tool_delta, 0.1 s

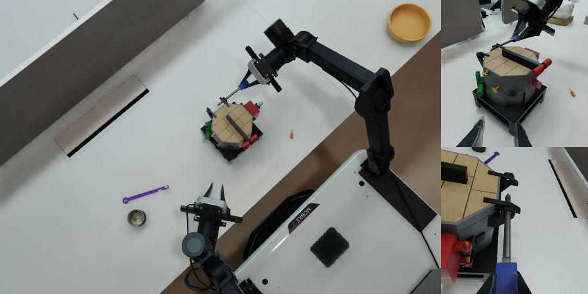R 58 1038 434, -75 47 -46, -61 -24 76, 18. L -30 975 96, 19 21 96, 98 1 -19, 28. Camera 1200, -2 98 22, 100 2 0

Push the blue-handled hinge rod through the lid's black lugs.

R504501507502500504486 L500500500500500500501
